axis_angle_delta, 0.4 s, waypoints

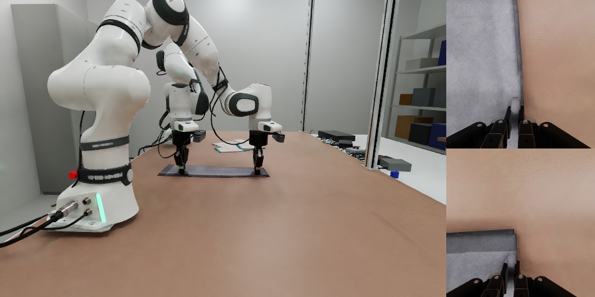R 435 -150 25, -1 1 -100, 3 -100 -1, 12. L 121 -152 25, -1 0 -100, -10 -99 0, 12. Camera 331 -1159 340, -4 98 -21, 100 4 0

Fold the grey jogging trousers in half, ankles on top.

right position: 0.3 -0.1 -0.1; rotation: -0.49 -0.86 -0.11 0.5; gripper: 0.0
left position: 0.2 -0.4 -0.3; rotation: -0.24 -0.63 0.74 0.4; gripper: 0.0
